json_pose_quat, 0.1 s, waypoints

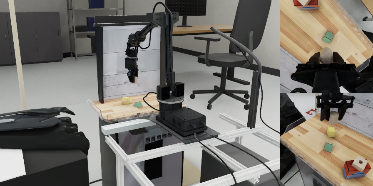R 284 9 125, -2 -1 -100, -68 74 1, 27. Camera -836 561 436, 85 -44 -29, -46 -89 -1
{"arm": {"position": [0.284, 0.009, 0.125], "rotation": [0.012, 0.362, -0.932, -0.002], "gripper": 0.027}}

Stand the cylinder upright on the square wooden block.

{"arm": {"position": [0.267, -0.032, 0.129], "rotation": [-0.003, 0.355, -0.935, 0.002], "gripper": 0.016}}
